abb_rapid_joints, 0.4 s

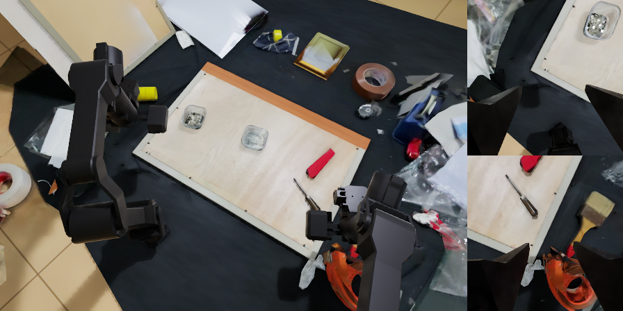R joints 20 95 77 -58 -3 -21, 330 -101 126, 22 13 -97, 66 -75 4, 59. L joints 54 74 69 -77 0 10, 134 416 166, 8 10 -99, 70 -71 -2, 86. Camera 50 -28 822, 29 30 -91, 72 -70 0
T_ROB_R: MoveAbsJ [20.2,94.9,77.4,-57.9,-2.7,-21.0], vmax, fine, tool0;
T_ROB_R: g_MoveTo 59.1;
T_ROB_L: MoveAbsJ [54.5,74.3,69.3,-77.3,0.2,10.1], vmax, fine, tool0;
T_ROB_L: g_MoveTo 85.8;

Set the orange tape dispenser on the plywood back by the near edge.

T_ROB_R: MoveAbsJ [8.1,88.3,69.4,-68.5,-2.2,-53.6], vmax, fine, tool0;
T_ROB_R: g_MoveTo 60.0;
T_ROB_L: g_MoveTo 85.9;
